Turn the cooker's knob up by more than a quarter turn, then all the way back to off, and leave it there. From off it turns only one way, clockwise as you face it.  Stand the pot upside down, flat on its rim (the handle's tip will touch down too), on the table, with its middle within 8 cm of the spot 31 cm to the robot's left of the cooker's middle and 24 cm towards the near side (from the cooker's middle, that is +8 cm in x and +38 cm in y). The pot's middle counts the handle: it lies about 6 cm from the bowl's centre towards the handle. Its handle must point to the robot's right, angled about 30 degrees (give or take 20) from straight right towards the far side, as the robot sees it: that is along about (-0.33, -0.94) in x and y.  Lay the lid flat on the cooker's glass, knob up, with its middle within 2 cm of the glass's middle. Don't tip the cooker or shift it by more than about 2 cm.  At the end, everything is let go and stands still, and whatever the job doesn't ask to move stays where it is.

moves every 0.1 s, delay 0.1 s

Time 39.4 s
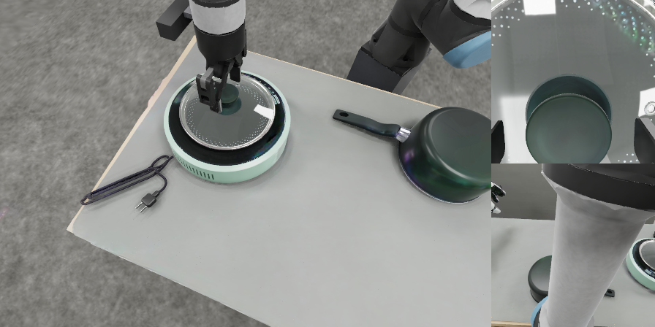C563 R491607344501600500541500591076

R499459500
R499459500
R499467500
R499475500
R499487500
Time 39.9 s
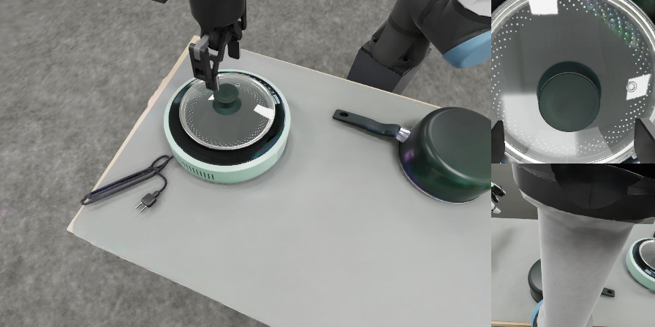C563 R491593344501600500541500591076

R500492500
R500496500
R500496500
R500497500
R500497500
R500498500
hold
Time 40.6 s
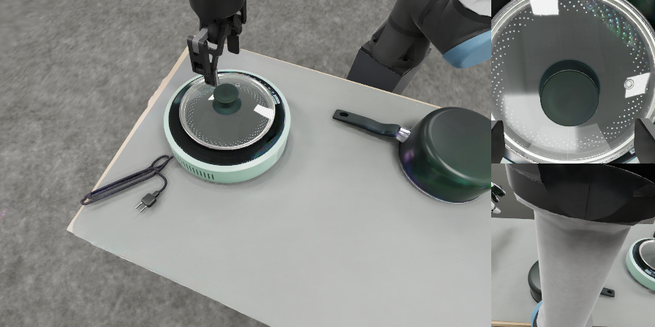C563 R491591344501600500541500591076

hold
hold
hold
hold
hold
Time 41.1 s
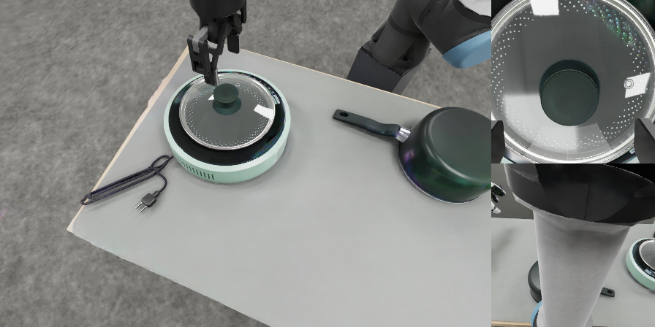C563 R491591344501600500541500591076

hold
hold
hold
hold
hold
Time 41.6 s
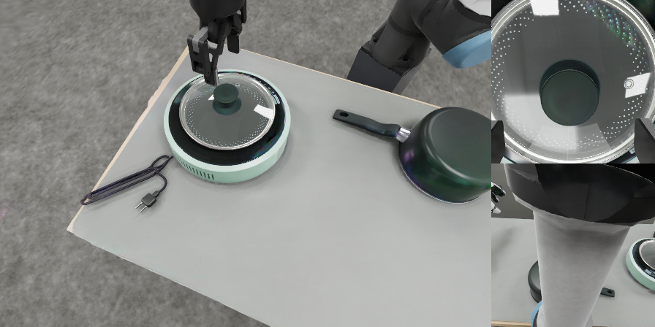C563 R491591344501600500541500591076

hold
hold
hold
hold
hold
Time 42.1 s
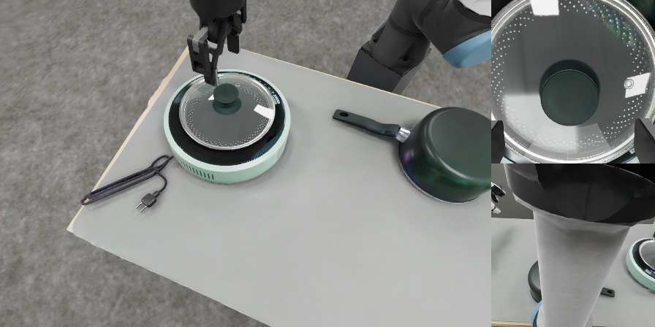C563 R491591344501600500541500591076

done
